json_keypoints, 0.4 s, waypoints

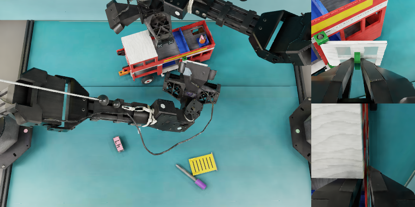R 271 10 107, -3 -5 -100, 95 32 -4, 3. L 177 -97 63, 85 -23 -48, -26 -96 0, 6. Camera -149 8 809, 29 1 -96, 0 -100 -1
{"right": {"points": [274.6, 15.2, 226.6, 260.6, 5.9, 107.2, 282.2, 13.2, 106.3]}, "left": {"points": [75.5, -69.5, 120.8, 173.6, -110.1, 63.3, 180.5, -84.9, 63.2]}}

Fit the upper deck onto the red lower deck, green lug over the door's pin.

{"right": {"points": [274.8, 15.4, 225.6, 254.7, 3.9, 106.6, 288.2, 15.3, 105.1]}, "left": {"points": [75.5, -69.5, 120.7, 174.5, -107.1, 63.4, 179.8, -87.8, 63.3]}}
